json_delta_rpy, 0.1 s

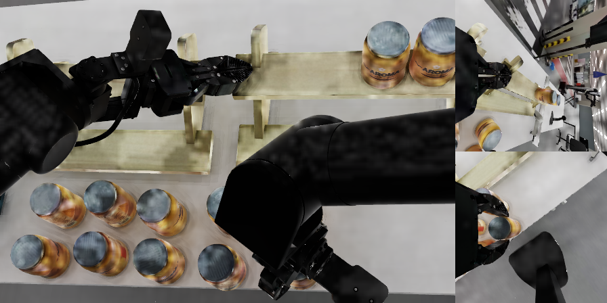R 280 -141 60, 0 0 -100, -80 60 0, 64. L 561 -64 151, 37 -75 -55, -90 -44 -1, 0. Camera 158 -192 853, 35 19 -92, 4 -98 -19

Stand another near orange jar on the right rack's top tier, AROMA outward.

{"right": {"position": {"x": 0.1, "y": -0.2, "z": 13.0}, "rotation": {"roll": 0.0, "pitch": 0.0, "yaw": -0.2}, "grip": 0.54}}
